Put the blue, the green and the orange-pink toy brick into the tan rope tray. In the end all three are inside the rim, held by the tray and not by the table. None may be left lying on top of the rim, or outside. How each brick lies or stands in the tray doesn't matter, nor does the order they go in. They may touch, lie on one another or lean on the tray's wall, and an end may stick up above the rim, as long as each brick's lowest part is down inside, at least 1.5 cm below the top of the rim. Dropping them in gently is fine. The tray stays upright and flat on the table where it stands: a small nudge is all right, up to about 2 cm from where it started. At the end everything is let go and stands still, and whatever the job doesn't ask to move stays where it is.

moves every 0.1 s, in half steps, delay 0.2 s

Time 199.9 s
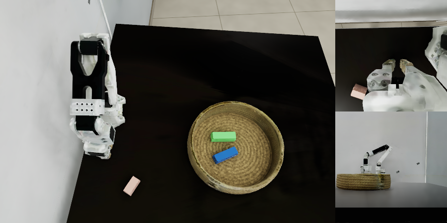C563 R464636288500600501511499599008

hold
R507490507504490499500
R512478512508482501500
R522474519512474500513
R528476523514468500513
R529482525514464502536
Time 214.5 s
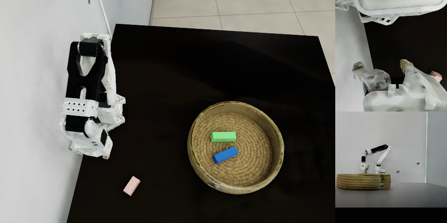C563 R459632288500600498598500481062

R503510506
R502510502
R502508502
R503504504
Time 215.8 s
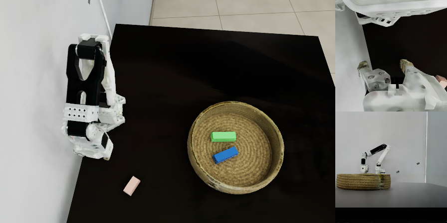C563 R458636288500600500598500479052

hold
hold
hold
R496500501500504500495
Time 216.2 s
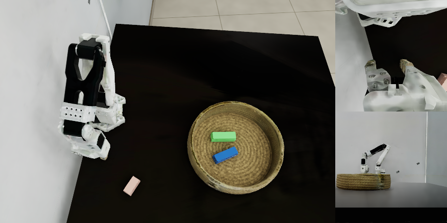C563 R457636289500600500597500474042

R496500501500504500495
R494500503500506500493
R494500503500506500493
R496498501500504500493
R498498498500502500493
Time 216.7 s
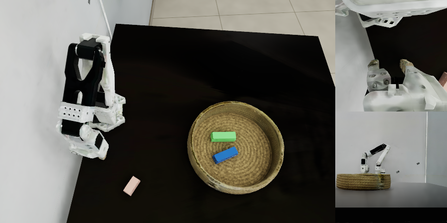C563 R456636289500600500596500471035

R498500500500500500493
R500500502502500500493
R500500500500500500493
R500500500500500500493
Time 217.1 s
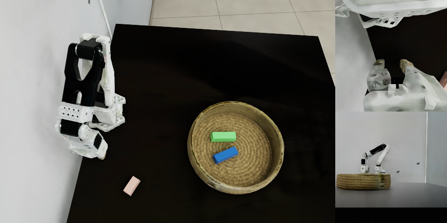C563 R456636289500600501595500470027

R500500500500500500493
R500500500500500500493
R500500502500500500493
R500500500500500500494
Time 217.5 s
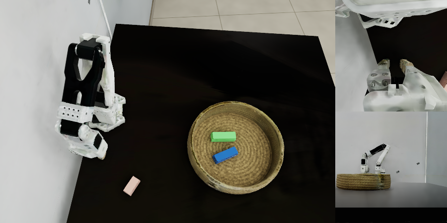C563 R456636289500600501595500470018

R500500500500500500495
hold
hold
hold
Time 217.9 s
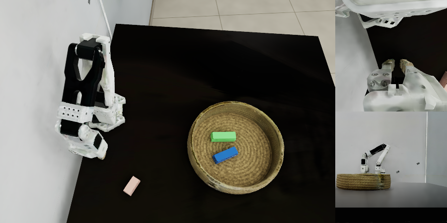C563 R456636289500600501595500470008

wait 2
R502494500500490500500
R504492499500482500500
R506490499502470500500
R508486501502462500500
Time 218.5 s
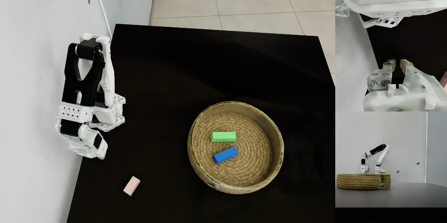C563 R456636289500600500596500472007

R510486500500460500500
R510488500502460500500
R512490500502460500500
R512490500500460500500
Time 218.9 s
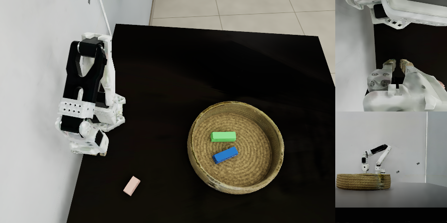C563 R457634290500600502600500496007

R513490502502458500512
R513492502502458500512
R512492500500460500517
R513492502502460500511
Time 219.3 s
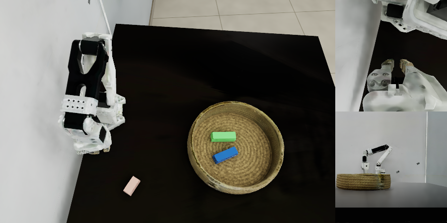C563 R459632290500600503598499521010

R513494504502460500514
R513494504502460500509
R513494504502458500514
R513496504502458500510
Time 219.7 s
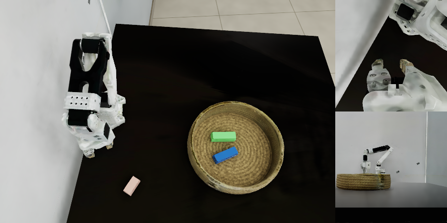C563 R461630290500600503587498550031

R513496504502460500514
R513496506504460499510
R513496506502460500514
R513496506502460500510
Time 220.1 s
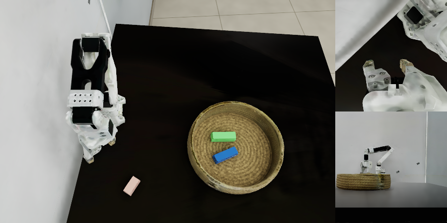C563 R463630290500600504569497572047

R512498508502460500509
R511498506502458500505
R513500506504458499500
R514500508504460499500
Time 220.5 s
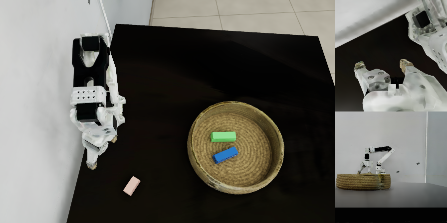C563 R466629291500600503546497589061

R512500508502460500500
R510500508502460500500
R510504512504460499500
R512504510504460499500
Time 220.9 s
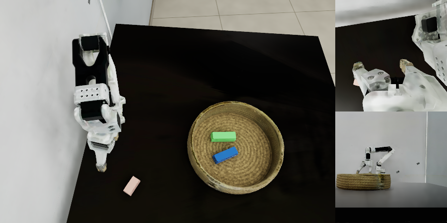C563 R468628291500600503519497598062

R510504510504460499500
R510506510504460499500
R508508509504466499500
R505510507504472499500
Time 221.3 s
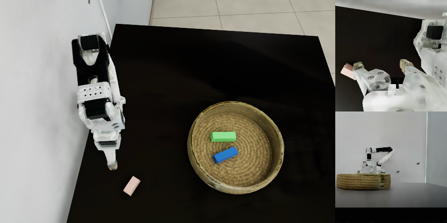C563 R470629293499600505491495600062

R503516506502482500500
R502518502500494500500
R503514504
R501514504
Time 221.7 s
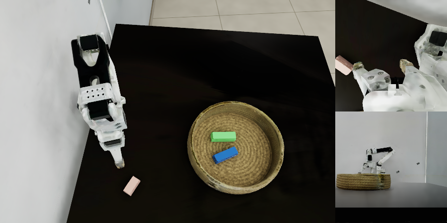C563 R471631294499600505477495597062

R501516504
R501512504
R501510504
R500512502
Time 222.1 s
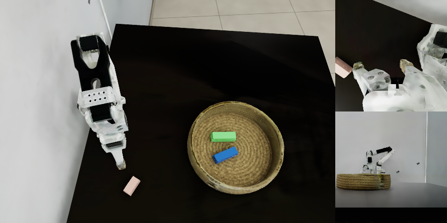C563 R471634293499600505476495597062

R501508504
R501504504
R501502504
R501502504
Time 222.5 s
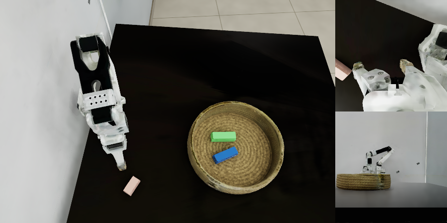C563 R471636293499600505476495597062

R501502504
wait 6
R501498496494498499489
R504496489485498497489
R505498485489498498482
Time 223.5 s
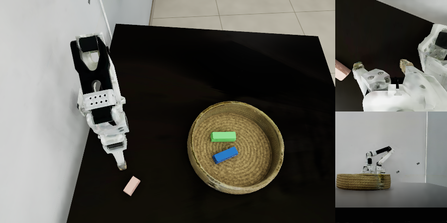C563 R471636294499600506476494597061

R503500485496498499488
R503498491498500500493
R501498496
R501498496
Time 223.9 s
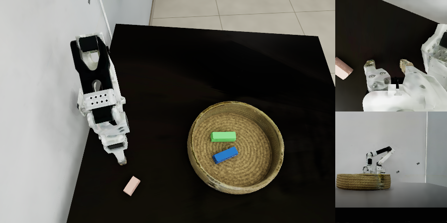C563 R471636293500600502475498597043

R501498496
R501498496
R501498496
hold
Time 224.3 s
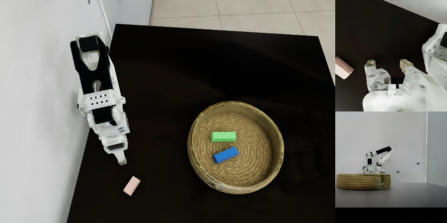C563 R471636292500600502475498597042

hold
hold
hold
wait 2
R500500498500500500495
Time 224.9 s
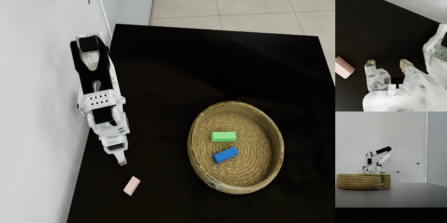C563 R471636292500600501475499597042

R501500496500498500495
R501500494500500500493
R501498494500500500493
R501498496500500500493
R500500500500500500493
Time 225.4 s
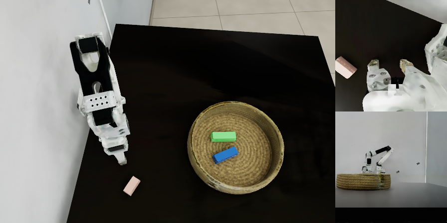C563 R472636291500600501475499597035

R498500502500500500493
R500500500500500500493
R500500500502500500493
R500500500500500500493
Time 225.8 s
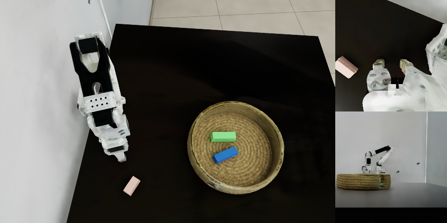C563 R472636291500600501475499597026

R500500500500500500493
R498500502500500500493
R498500502500500500493
R500502502502500500494
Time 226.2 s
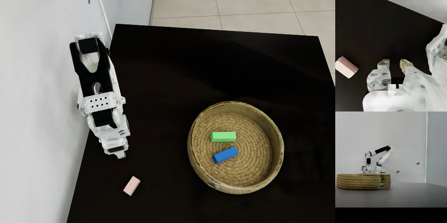C563 R472636291500600501475499597017

R500500500500500500495
hold
hold
hold
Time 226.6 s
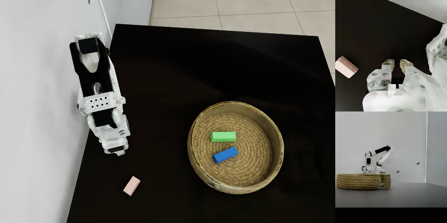C563 R472636291500600501475499597009

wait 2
R492486499506506501500
R484474499513514502500
R471472497519524503539
R461476499525530502539
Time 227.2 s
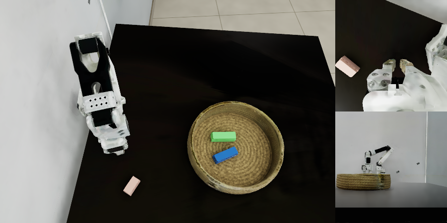C563 R471634290500600502477498597007

R459486499526530499540
R457496499526530496540
R464508500521526494540
R474514501517520495527
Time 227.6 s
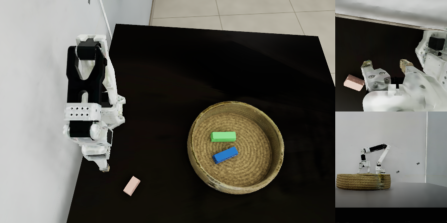C563 R464630289501598519497481598055

R484510501510512496512
R492512499504506499500
R496516499
R498514500
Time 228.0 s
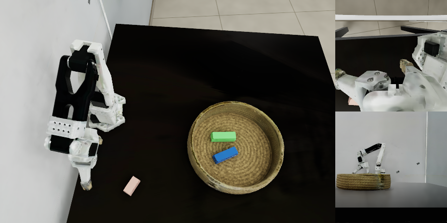C563 R459632290507595530508470595089

R498514502
R499516504
R499512504
R499510504
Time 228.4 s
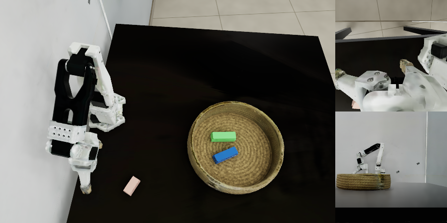C563 R459635288507596528508472596089

R498512502
R499508504
R499502504
hold
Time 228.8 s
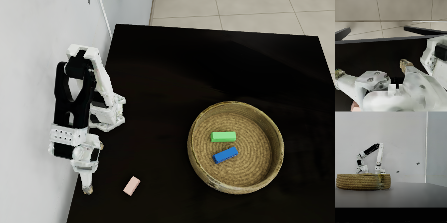C563 R459637288507596528508472596089

hold
hold
R497498494488500502488
R498496486477500506488
R497494482473498507480
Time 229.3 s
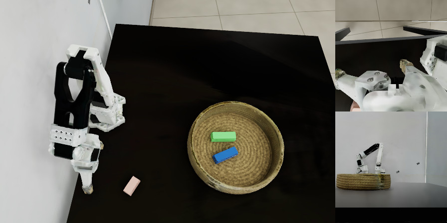C563 R459637289507596527508472596088

R497496484473498507486
R499498492484498503492
R501498492486498502486
R500496486481498505487
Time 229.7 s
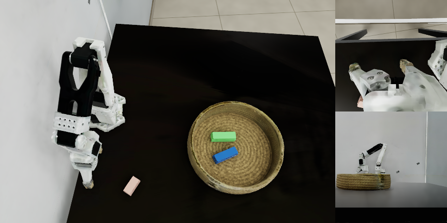C563 R458636286502599510509490599067

R501496492486498502491
R501498492496498501486
R500500488498498500487
R500500490498498500492
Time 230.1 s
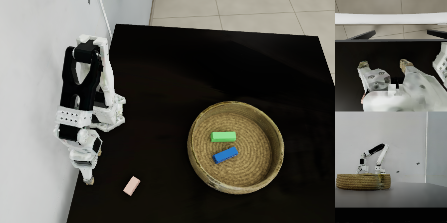C563 R458636284500600501509499600052

R501500494
R501500496
R501498496
R501498496
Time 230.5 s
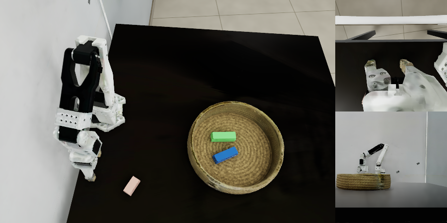C563 R457636283500600501509499600042

hold
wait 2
R501500496500498500495
R501500494500498500495
R501498494500498500493
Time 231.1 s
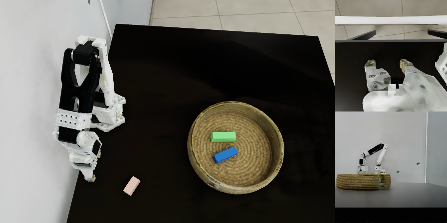C563 R457636283500600501509499600041

R501498494500498500493
R501500496500498500493
R500500498500500500493
R500500500500500500493
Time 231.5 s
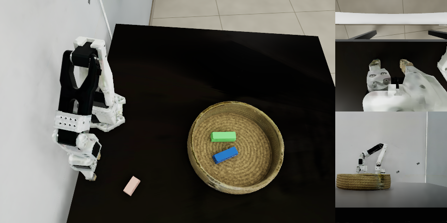C563 R457636282500600501508499600033

R500500500500500500493
R500500500500500500493
R502500500500498500493
R502500500500498500493
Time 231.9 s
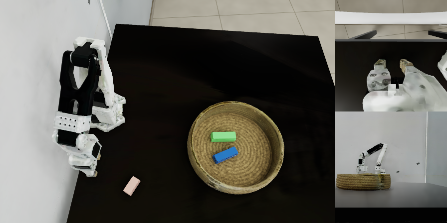C563 R457636282500600501508499600025

R500500502502500500493
R500500500500500500493
R500500500500500500494
R500500500500500500495
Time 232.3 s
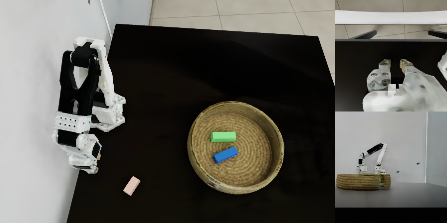C563 R457636282500600501508499600016

hold
hold
hold
hold
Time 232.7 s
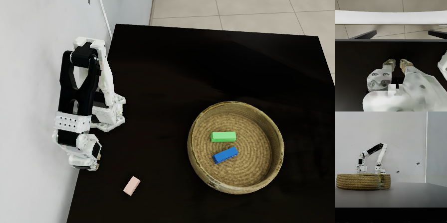C563 R457636282500600501508499600007

hold
R507490507504494499500
R515478514508486499500
R526474520510478498513
R533476527512474498513
R538482532514472500536
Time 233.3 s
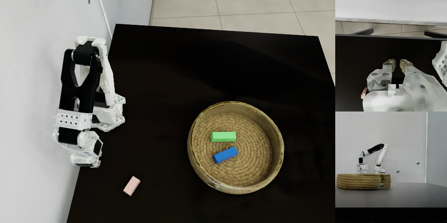C563 R459634283501600504504496600007

R538488534516470501529
R538494534517470503540
R536496534515472505532
R534500533514472508536
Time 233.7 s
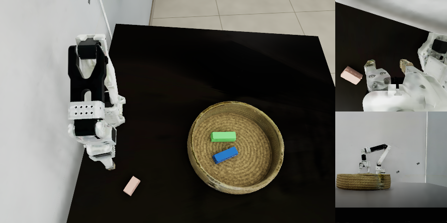C563 R468630290499599515478485596048

R532506531512474508523
R516504522509486507512
R511508516507490507500
R513512518508486509500
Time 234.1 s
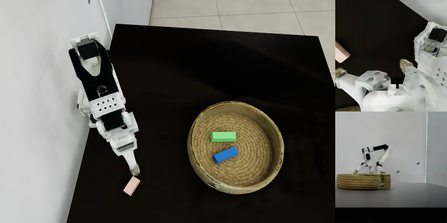C563 R475630295492598520461478589088

R509510515507490507500
R503514506
R500518502
R499514504
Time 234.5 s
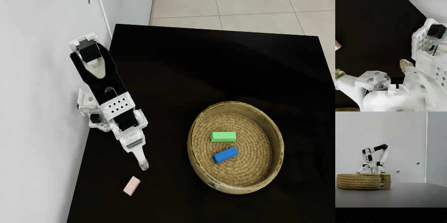C563 R477632298486596525455472585090

R499512504
R498514502
R498514502
R498512502
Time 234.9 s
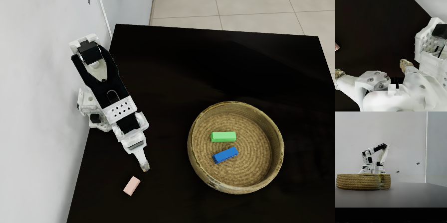C563 R477634298485596525455471585090

R498510502
R498506502
hold
hold
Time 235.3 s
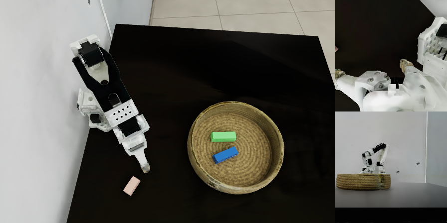C563 R477637298485596525455471585090

hold
R503500495489500494488
R506496489480500487488
R507494484475502486479
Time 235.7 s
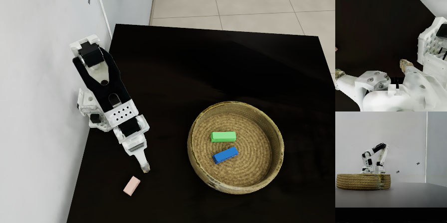C563 R477637298486596524455472585088

R507494484475502486486
R505498491486502492491
R505498491488500492486
R504496489482502491487
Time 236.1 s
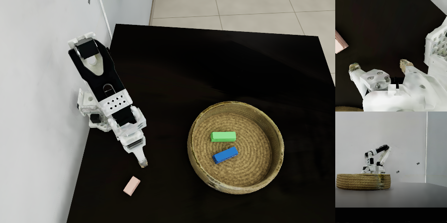C563 R479636295495599509454490588067

R505496491486502492491
R505498491495500497486
R504500489498502500487
R503500491500502500492
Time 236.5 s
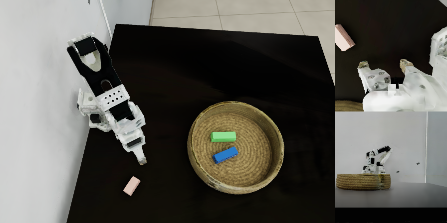C563 R480636294499600501453499588054

R503498495
hold
hold
hold
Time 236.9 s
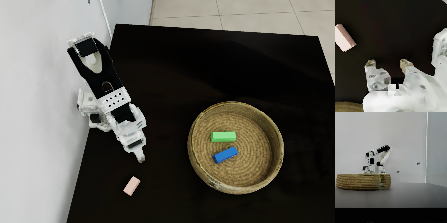C563 R480636293499600502453498588042

hold
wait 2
R501500496500500500495
R501500494500500500495
R503500493500500500493
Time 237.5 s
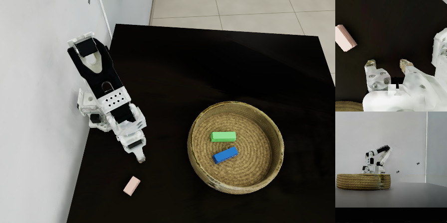C563 R480636293499600501454499589042

R503498493500500500493
R501498496500500500493
R500500500500500500493
R498500500500500500493
